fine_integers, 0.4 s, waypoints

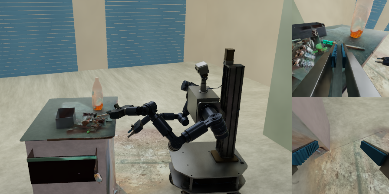R 640 -417 -450, 75 0 -66, -4 -100 -4, 92. L 778 243 64, 74 -62 -27, -65 -76 -1, 9. Base. Camera 665 2030 820, -7 -94 -34, -100 8 0
64031,-41667,-44987,-28443,876,-12809,9153,77831,24271,6382,20846,-7757,15873,879,0,0,0

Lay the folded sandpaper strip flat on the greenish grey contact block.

63978,-41677,-45052,-28450,881,-12792,9153,78184,23952,4896,20593,-8219,15516,0,0,0,-13
